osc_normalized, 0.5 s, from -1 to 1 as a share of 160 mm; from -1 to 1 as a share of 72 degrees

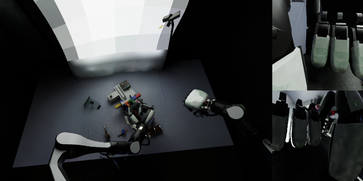R 355 -313 196, -39 44 -81, -84 -53 12, 6, tips 51 89 62, 56 59 68, 21 75 0, 32 74 -16, 44 72 -32. L 439 -17 148, 69 36 -63, 48 -88 3, 38, tips 36 -105 68, 39 -44 76, 15 -76 5, 31 -74 -7, 46 -73 -20. Camera 135 9 953, 45 -5 -89, -11 -99 0

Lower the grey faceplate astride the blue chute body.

[0.000, 0.000, 0.000, 0.000, 0.000, 0.000, 0.89, 0.000, 0.000, 0.000, 0.000, 0.000, 0.000, 0.000, 0.000, 0.000, 0.000, 0.000, 0.000, 0.000, 0.000, 0.000, 0.000, 0.005, 0.009, 0.000, -0.002, 0.003, -0.08, -0.002, -0.020, 0.002, 0.000, 0.016, 0.004, 0.000, 0.000, 0.000, 0.000, 0.000, 0.000, 0.000, 0.000, 0.000]
